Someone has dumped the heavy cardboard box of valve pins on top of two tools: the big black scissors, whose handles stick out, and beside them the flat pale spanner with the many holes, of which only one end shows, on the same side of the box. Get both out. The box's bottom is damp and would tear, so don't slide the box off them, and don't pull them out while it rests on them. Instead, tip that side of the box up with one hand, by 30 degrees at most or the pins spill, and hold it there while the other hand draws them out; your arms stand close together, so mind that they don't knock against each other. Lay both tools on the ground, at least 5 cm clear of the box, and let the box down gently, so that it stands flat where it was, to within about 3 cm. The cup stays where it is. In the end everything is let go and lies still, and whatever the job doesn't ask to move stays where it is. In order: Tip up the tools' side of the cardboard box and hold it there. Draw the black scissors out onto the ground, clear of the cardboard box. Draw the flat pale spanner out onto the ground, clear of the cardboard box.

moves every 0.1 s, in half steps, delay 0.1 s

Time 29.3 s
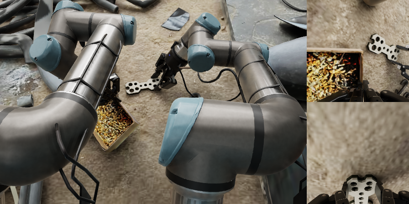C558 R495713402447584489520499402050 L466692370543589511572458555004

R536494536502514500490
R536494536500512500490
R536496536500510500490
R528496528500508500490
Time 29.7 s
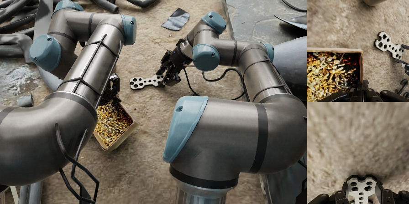C558 R499713406446584492514500401050 L466692370543589511572458555004

R526498526
R526500524
R521500521
R517500517500502500520
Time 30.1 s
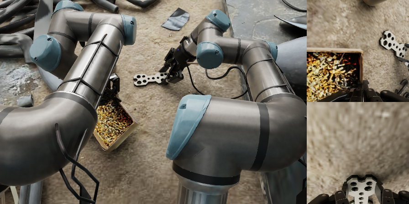C558 R502714409446584493511500401050 L466692370543589511572458555004

R515500513500502500520
R511498509500500500520
R506496506500500500520
R506484504500500500519
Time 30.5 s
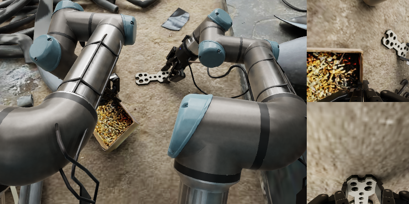C558 R504714411446584494511499401059 L466692370543589511572458555004

R504472504
R506462504502500500518
R508452503502500500518
R510444503502500500518
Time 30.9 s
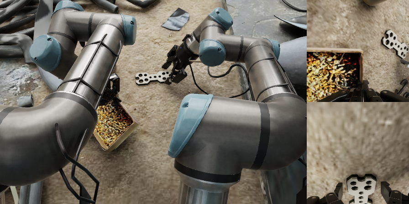C558 R504713411446584493511499401070 L466692370543589511572458555004

R512442503502500500518
R510454503502500500507
R508464503
R506476504
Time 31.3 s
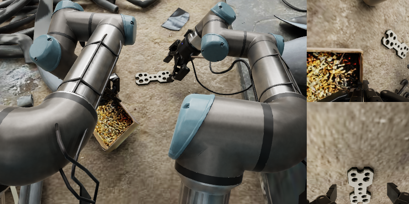C558 R505708411446584494511499401088 L466692370543589511572458555004

R504482504
R504486504
R502488504
R502492502
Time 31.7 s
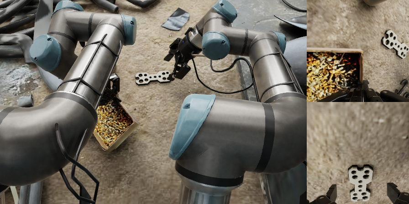C558 R505706411446584494511500401088 L466692370543589511572458555004

R500496500
hold
hold
hold
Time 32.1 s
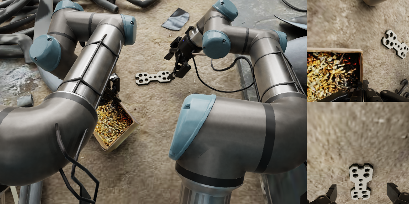C558 R506704411446584494511500401088 L466692370543589511572458555004

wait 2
L502504502498500502496
L504508504496500506496
L508514507491500513496
L513520509487500517496
L515526511483500521496
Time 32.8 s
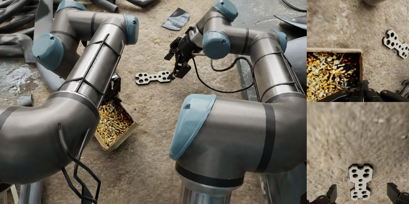C558 R506705411446584494511500401088 L466693371541591510573461556004

L517530513481500523496
L517534513480500525496
L517534513480500525496
L517536513480500525496
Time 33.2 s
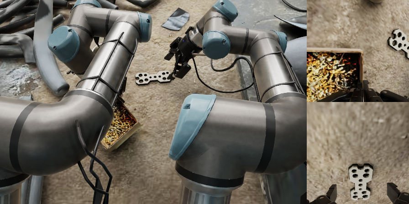C558 R506705411446584494511500401088 L468697372533594503576472558004

L515536511480500525496
L513534509482500525496
L513532509483500523496
L510528507485500521496
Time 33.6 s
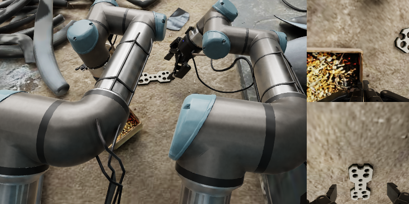C558 R506705411446584494511500401088 L470701374522597495578485560004

L508524505487500519496
L508520505489500515496
L506516504491500513496
L506512504493500508496
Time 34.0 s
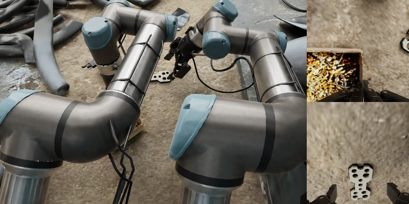C558 R506705411446584494511500401088 L471704374514598489579495561004

L504510502494500506496
L504506502496500504496
L504504502
L502502502498500502514
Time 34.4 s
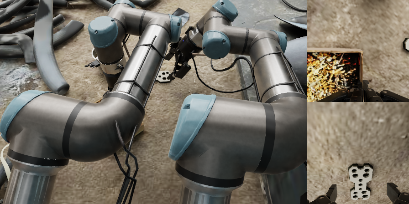C558 R506705411446584494511500401088 L471706375511598487579499561004

L502500502500500500513
L502498502500500500513
L502494502500500500513
L502482500500500500506
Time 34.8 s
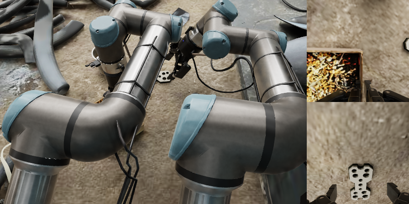C558 R506705411446584494511500401088 L471706375510598486579500561014

L502472500
L502462500
L502454500
L502448498502500500540
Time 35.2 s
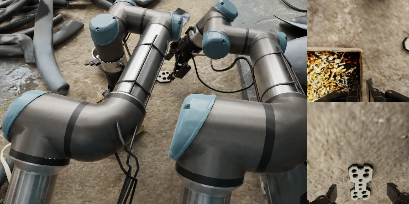C558 R506705411446584494511500401088 L471704374510598486579501561017

L502446494502500500540
L501448490502500500540
L501448486502500500540
L501462488500500500531
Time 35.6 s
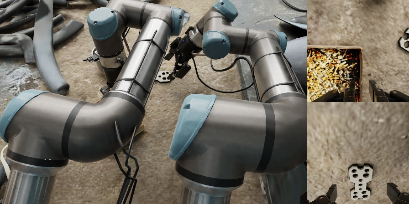C558 R506705411446584494511500401088 L471697374510599486579501561044

L501472492500500498515
L502482496
L502488498
L502492498
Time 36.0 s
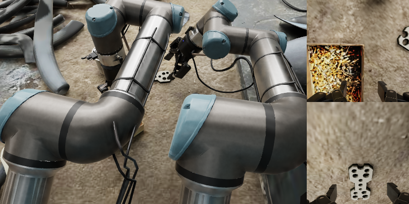C558 R506705411446584494511500401088 L471695373510598486579501561059

L502494500
L502494500
L502496500
L500496502
L500496502
L500496502
L502496502
L502496502
L502496502
L502496502
L502496502
L502496500
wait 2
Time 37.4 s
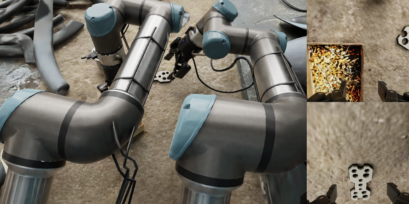C558 R506705411446584494511500401088 L471694373511598486579500561059

hold
hold
hold
hold
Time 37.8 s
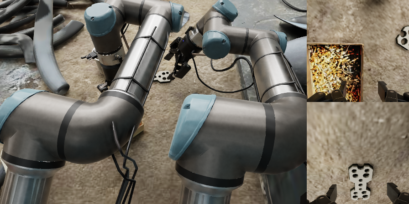C558 R506705411446584494511500401088 L471694373511598486579500561059

hold
hold
hold
hold
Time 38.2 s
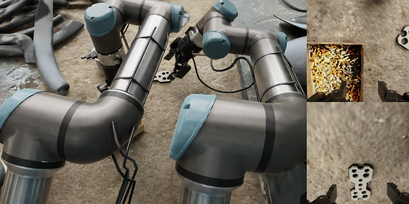C558 R506705411446584494511500401088 L471694372511598486579500561059

done
